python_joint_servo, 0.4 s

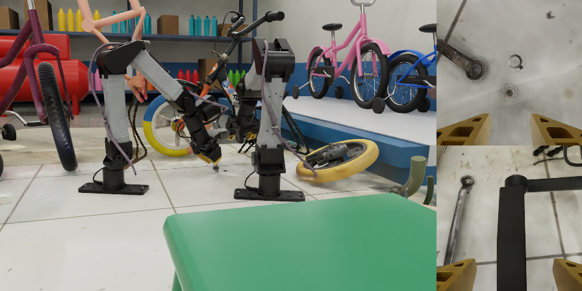R joints 15 83 51 -20 -1 -1, 364 -129 107, 59 18 -78, 29 -96 0, 60. L joints -52 88 46 -19 -3 -7, 219 -40 46, 34 -35 -87, -70 -71 1, 30. Camera -1040 -187 361, 97 10 -20, 10 -99 1
right.servo_j([0.262, 1.455, 0.890, -0.343, -0.016, -0.023])
right.gripper.move(0.060)
left.servo_j([-0.915, 1.533, 0.795, -0.332, -0.050, -0.127])
left.gripper.move(0.030)

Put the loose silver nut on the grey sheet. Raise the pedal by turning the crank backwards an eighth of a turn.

right.servo_j([0.269, 1.457, 0.890, -0.331, -0.007, -0.011])
left.servo_j([-0.920, 1.578, 0.785, -0.285, -0.060, -0.126])
